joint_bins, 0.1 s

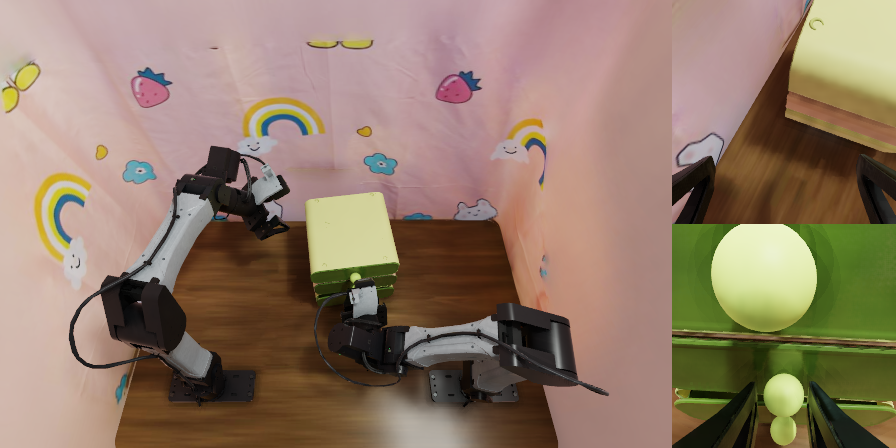R joints 80 84 35 -1 60 45, 195 -38 119, 91 17 -38, 19 -98 2, 34. L joints -11 94 86 -56 30 44, 364 157 217, 29 -56 -78, -88 -47 1, 98. Camera -133 -6 967, 52 2 -85, 0 -100 -2

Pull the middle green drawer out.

131 129 129 123 131 132 49 128 128 128 128 128 128 255
